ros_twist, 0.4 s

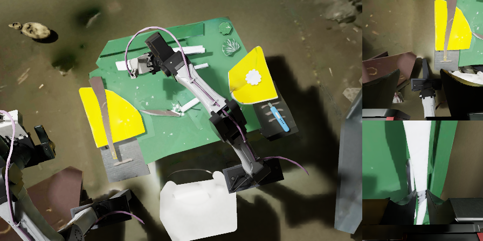R 534 -70 76, 41 32 -85, 89 4 45, 20. L 272 358 317, 48 0 -88, 1 -100 0, 86. Camera 163 -63 1210, 9 -2 -100, -25 -97 -1

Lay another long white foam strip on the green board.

right_twist: {linear: {x: 0.050, y: -0.017, z: -0.081}, angular: {x: 0.02, y: 0.01, z: -0.03}}
right_gripper: {position: 0.016}
left_twist: {linear: {x: 0.000, y: 0.000, z: 0.000}, angular: {x: 0.00, y: 0.00, z: 0.00}}
left_gripper: {position: 0.087}
